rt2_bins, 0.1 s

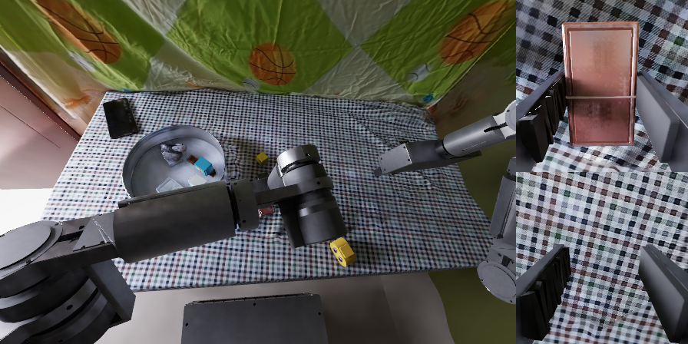R 511 -358 98, 21 2 -98, 11 -99 0, 44. L 454 -16 43, 15 6 -99, 27 -96 -1, 42. Camera 265 51 580, 46 -9 -88, -6 -100 7

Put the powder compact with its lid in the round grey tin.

0 128 128 128 128 128 128 142 135 147 145 129 132 135 158
